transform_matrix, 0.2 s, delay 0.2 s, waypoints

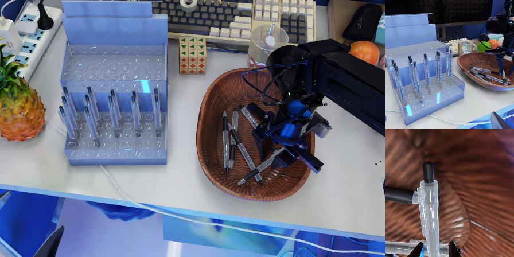R 375 -186 32, -12 14 -98, -80 -60 1, 20. L 216 185 185, 83 -55 -2, -55 -83 -1, 88. Camera -3 -1 724, 55 -5 -83, -4 -100 4
right matrix: 0.593 -0.797 -0.117 0.375 -0.784 -0.604 0.144 -0.186 -0.185 0.006 -0.983 0.032; gripper: 0.020
left matrix: 0.012 -0.554 0.832 0.216 -0.015 -0.832 -0.554 0.185 1.000 -0.006 -0.018 0.185; gripper: 0.088

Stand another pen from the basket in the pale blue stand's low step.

right matrix: 0.601 -0.792 -0.109 0.376 -0.779 -0.611 0.143 -0.182 -0.179 -0.001 -0.984 0.024; gripper: 0.022
left matrix: 0.011 -0.554 0.832 0.216 -0.015 -0.832 -0.554 0.185 1.000 -0.006 -0.017 0.186
